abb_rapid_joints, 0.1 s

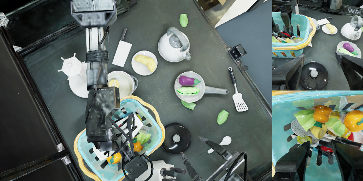R joints -27 41 -39 12 83 -36, 204 53 115, -15 16 -98, 98 16 -13, 38. L joints 9 -43 74 -4 -12 -2, 54 175 173, 16 -93 -34, -97 -21 12, 59. Camera 162 39 759, -9 -15 -99, -86 50 0
T_ROB_R: MoveAbsJ [-26.7,40.8,-39.2,12.4,83.3,-35.5], vmax, fine, tool0;
T_ROB_R: g_MoveTo 38.3;
T_ROB_L: MoveAbsJ [9.4,-43.0,73.6,-4.4,-11.6,-2.2], vmax, fine, tool0;
T_ROB_L: g_MoveTo 59.2;

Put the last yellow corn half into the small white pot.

T_ROB_R: MoveAbsJ [-26.4,40.8,-37.1,12.5,81.3,-35.8], vmax, fine, tool0;
T_ROB_R: g_MoveTo 45.9;
